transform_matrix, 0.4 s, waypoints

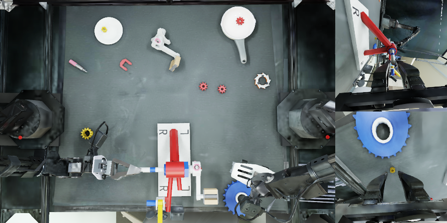R -166 -261 31, 0 0 -100, 32 95 0, 32. L -152 92 145, 1 -100 0, 27 1 96, 14. Camera -21 -3 832, 6 1 -100, 0 -100 -1
right matrix: -0.947 0.321 -0.003 -0.166 0.321 0.947 0.004 -0.261 0.004 0.003 -1.000 0.031; gripper: 0.032
left matrix: 0.963 0.270 0.014 -0.152 0.013 0.008 -1.000 0.092 -0.270 0.963 0.004 0.145; gripper: 0.014

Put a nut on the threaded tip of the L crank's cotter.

right matrix: -0.949 0.316 -0.002 -0.165 0.316 0.949 0.005 -0.261 0.004 0.004 -1.000 0.014; gripper: 0.033
left matrix: 0.963 0.271 0.014 -0.152 0.013 0.008 -1.000 0.092 -0.271 0.963 0.004 0.145; gripper: 0.009
